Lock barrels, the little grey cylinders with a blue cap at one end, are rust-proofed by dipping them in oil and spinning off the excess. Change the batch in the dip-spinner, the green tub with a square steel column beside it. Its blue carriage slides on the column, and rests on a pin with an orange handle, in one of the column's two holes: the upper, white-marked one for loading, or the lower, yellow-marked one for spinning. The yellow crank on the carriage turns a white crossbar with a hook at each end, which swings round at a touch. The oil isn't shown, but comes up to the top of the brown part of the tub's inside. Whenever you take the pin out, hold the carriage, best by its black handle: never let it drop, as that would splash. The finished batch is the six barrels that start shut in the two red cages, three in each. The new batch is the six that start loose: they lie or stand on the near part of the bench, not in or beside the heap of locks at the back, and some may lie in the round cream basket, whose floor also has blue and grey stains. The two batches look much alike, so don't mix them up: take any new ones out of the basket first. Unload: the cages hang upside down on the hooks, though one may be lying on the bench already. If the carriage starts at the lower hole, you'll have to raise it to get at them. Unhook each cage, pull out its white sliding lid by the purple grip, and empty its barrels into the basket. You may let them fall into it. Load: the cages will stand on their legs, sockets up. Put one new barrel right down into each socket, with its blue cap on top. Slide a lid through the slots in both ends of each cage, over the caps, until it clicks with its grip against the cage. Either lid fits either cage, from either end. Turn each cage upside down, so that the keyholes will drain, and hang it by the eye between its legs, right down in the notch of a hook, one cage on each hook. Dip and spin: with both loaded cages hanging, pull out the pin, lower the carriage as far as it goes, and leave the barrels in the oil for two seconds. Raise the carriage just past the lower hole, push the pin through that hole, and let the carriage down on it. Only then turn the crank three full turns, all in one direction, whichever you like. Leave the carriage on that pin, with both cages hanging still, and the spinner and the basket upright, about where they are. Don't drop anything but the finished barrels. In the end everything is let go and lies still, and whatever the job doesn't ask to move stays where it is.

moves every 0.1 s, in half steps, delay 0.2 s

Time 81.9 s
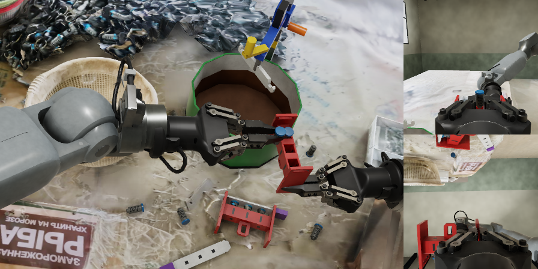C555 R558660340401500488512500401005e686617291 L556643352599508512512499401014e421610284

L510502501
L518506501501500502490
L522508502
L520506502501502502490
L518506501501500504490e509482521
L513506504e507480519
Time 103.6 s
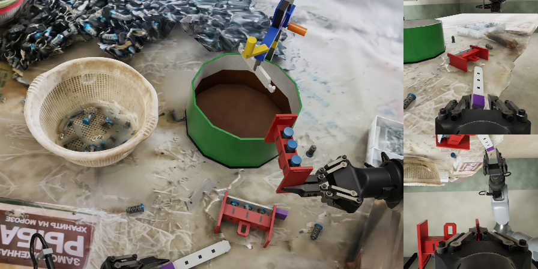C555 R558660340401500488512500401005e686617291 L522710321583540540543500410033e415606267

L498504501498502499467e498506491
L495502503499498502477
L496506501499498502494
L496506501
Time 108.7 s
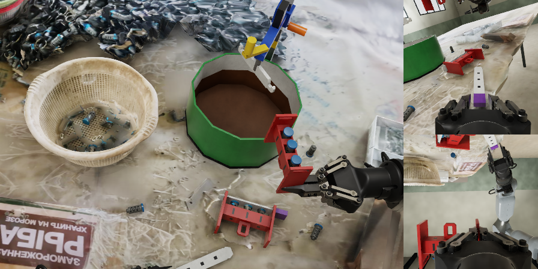C555 R558660340401500488512500401005e686617291 L523712319581533549542527413035e416611269

L501500498500500500476
L500500500500500500479
L500500500500500500479
L500500500500500500479
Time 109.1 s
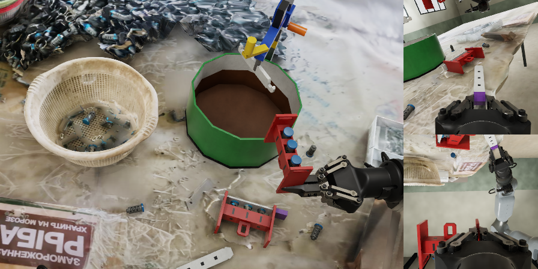C555 R558660340401500488512500401005e686617291 L523713319580534549542527413022e416610272

L500488500
L500476500
L500468500
L502468501
L502468501
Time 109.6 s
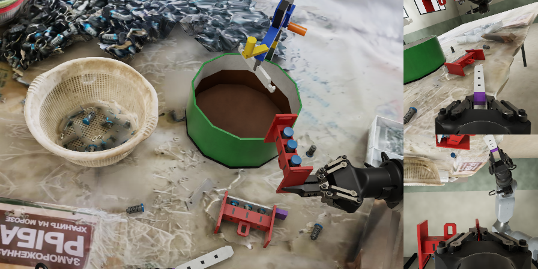C555 R558660340401500488512500401005e686617291 L523710319580534549542527413022e416608269

L502468501
L502468501
L502466501
L502478501
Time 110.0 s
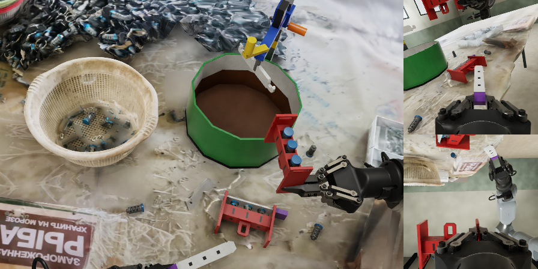C555 R558660340401500488512500401005e686617291 L523705319580534549542527413022e414606261

L501490502
hold
hold
hold
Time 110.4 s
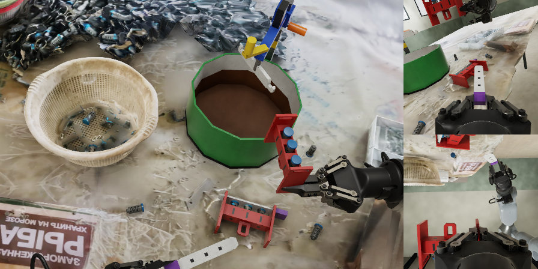C555 R558660340401500488512500401005e686617291 L523701320580534549542527413022e413605256

hold
R498502501e500502500
R487508503501502498496e497506503
R473518507499506498496e495512509
R457524505497506497496e490520514
R445532503495508496496e487528517
R434536505495510496496e484536519
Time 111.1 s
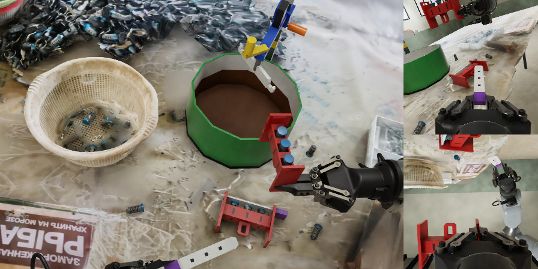C555 R555663342400502491509499400005e686619292 L523701319580534549542527413022e413605256

R427542502495512495496e483542518
R420542503497516497496e479550517
R416538502497518497496e475556514
R416536502497520497496e475562510
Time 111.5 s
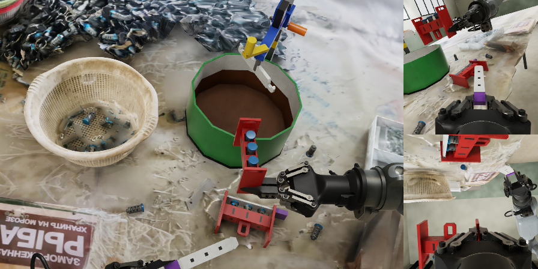C555 R542671345400506501499497400005e683626295 L523701319580534549542527413022e413605256

R419526507500522500496e472568505
R425522510502526501496e469572498
R434514515501530502496e467574491
R444502516501532504496e467574483
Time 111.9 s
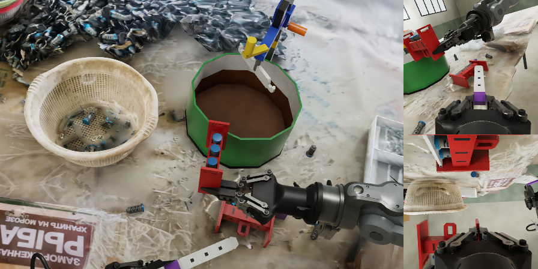C555 R527679349402509519481497402005e678638296 L523701319580534549542527413022e413605256

R457494521503534505496e467574476
R472486527503536505496e467572470
R487480532502538507496e467568464
R501476534504538507496e468562460
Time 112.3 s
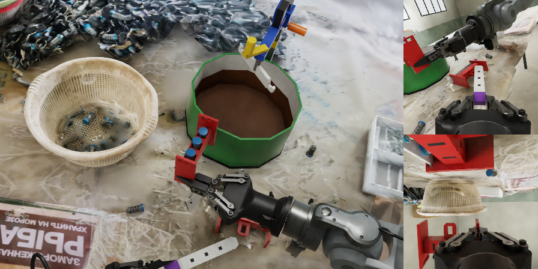C555 R518680355410507543457500410005e672652293 L523701319580534549542527413022e413605256

R514476531502538507496e470556458
R527474530502536507496e472550457
R532474528502534507496e476542458
R537480525501530504496e477536463
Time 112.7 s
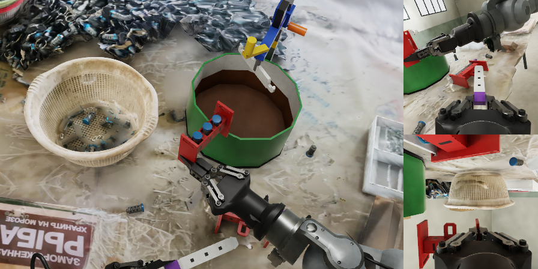C555 R521676364425503567433501425005e666663286 L523701319580534549542527413022e413605256

R533484517499524504496e482528468
R528486512501520502496e488520476
R515490506501512502496e491512487
R504496501e496506493
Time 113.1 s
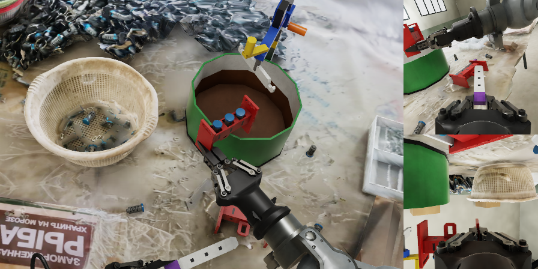C555 R528673369441501580420500441005e662669279 L523701319580534549542527413022e413605256

hold
hold
hold
hold
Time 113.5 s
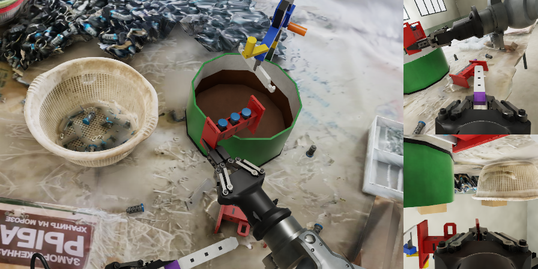C555 R530672369443500582418499443005e661671278 L523701319580534549542527413022e413605254

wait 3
L491494516503500505490e499500483
L470474554510496515490e497502443
L447444600518490524490e500512402
L434420617520486526490e507532386
L434412604517484521490e514542398
L457432567511488511490e513540431
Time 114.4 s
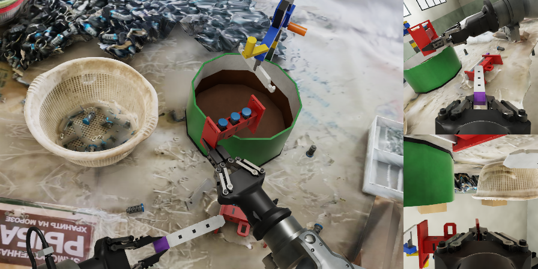C555 R530672370443500583417499443005e661671278 L515696332573541554541538417022e413607243

L484466529506496502490e508522473
L498490508
hold
hold
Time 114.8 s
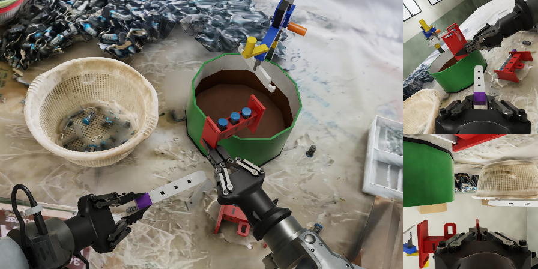C555 R530672369443500582418499443005e661671278 L508685343567542561543546422022e415613230

hold
L492498506498496501490e502504494
L476490520490490499490e504516485
L462472531483484495490e509532474
L461452537477482487490e514546471
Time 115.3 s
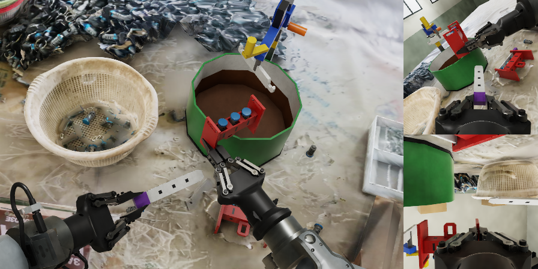C555 R530672369443500582418499443005e661671278 L507686344565544562544544422022e415614229

L474428526471484477490e517558476
L494410513471492469490e519564483
L513398497476498466490e519564491
L519406491482502468490e517554499
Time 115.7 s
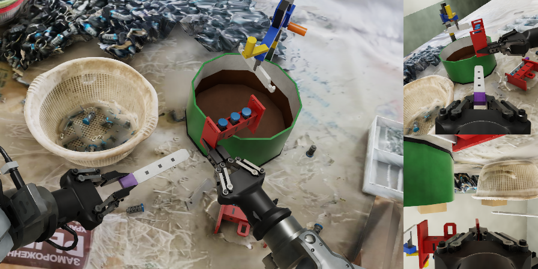C555 R530672369443500582418499443005e661671278 L502676347565549558557520420022e418623225

L517434490491504479490e510534501
L504472499498502493490e504514501
L498492501
hold
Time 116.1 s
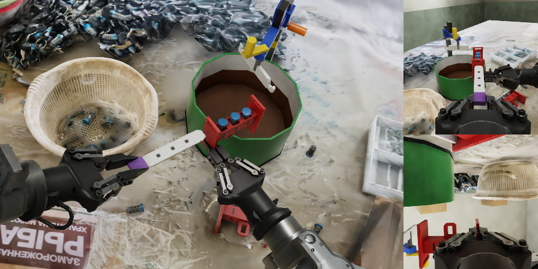C555 R530672369443500582418499443005e661671278 L505660345574543552557500418022e421632224

hold
hold
L503500505
L508500508
L510500507
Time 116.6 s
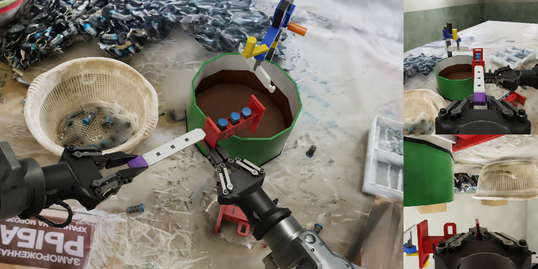C555 R530672369443500582418499443005e661671278 L505660346574543551557500418022e421632224

L509500507
L509500507
L505500504e492476508
L505500504e492474506
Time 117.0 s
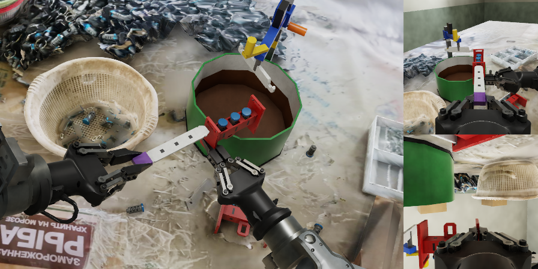C555 R530672369443500582418499443005e661671278 L507660347574543551557500418022e419630227

L505502504
L508502502
L505500504
L506500502
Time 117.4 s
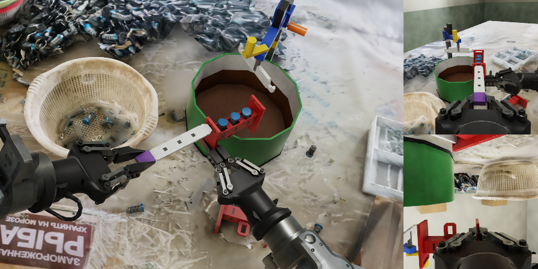C555 R530672369443500582418499443005e661671278 L508660348574543552557500418022e418627228

L504500501
L504500501
L505500504
L507500504e493478509
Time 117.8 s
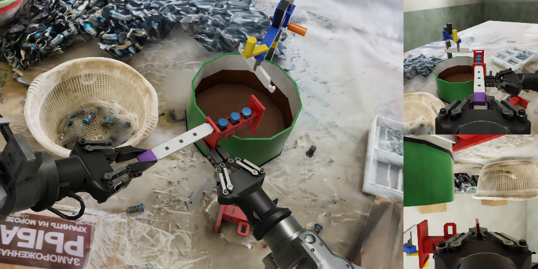C555 R530672369443500582418499443005e661671278 L508660348574543552557500418022e417625230

L507502504
L507504504
L508504502
L503502503
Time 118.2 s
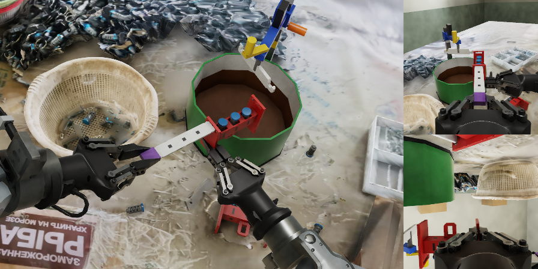C555 R530672369443500582418499443005e661671278 L510660349574543552557500418022e416622231

hold
hold
hold
hold
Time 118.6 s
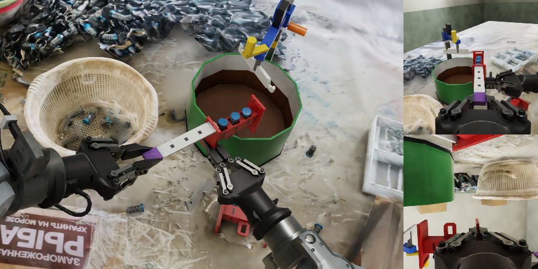C555 R530672369443500582418499443005e661671278 L510660350574543551557500418022e415619233

R495500496 L509502507
R491500493 L518500511502500501490
R490500491 L518500511
R490500491e498496516 L516502511
R490500491e499494518 L516502509
R490498493 L512502508
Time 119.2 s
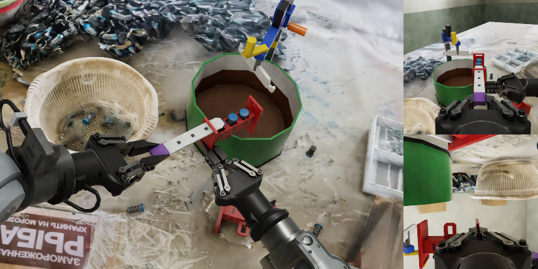C555 R528672369444500583417499444005e660672278 L513660352574542552557500418022e414610239

R493500494 L509504505
R493498496 L509502507
R495498496 L510500507
R495498496e501492519 L510500507
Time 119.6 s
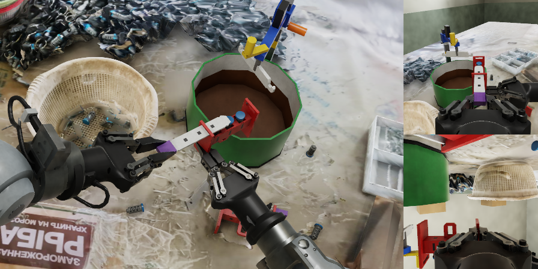C555 R527672367443500582418499443005e660671280 L516660353574542552557500418022e413597246

R495500496e502490523 L509500505
R495498496 L509500507
R496500499 L509500507
R498500499 L507500504
